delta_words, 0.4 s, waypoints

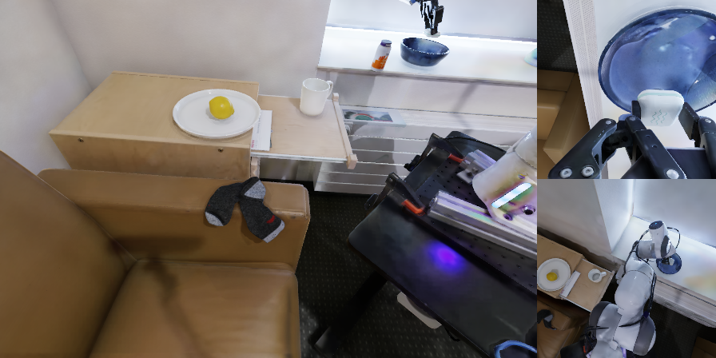R 634 286 1095, 47 88 -1, -3 2 100, 46. Camera 417, 4 72 69, 100 -5 0

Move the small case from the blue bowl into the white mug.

R left 83 up 26 near 89 tipnear 8 ccw 29 tipleft 3 close 40
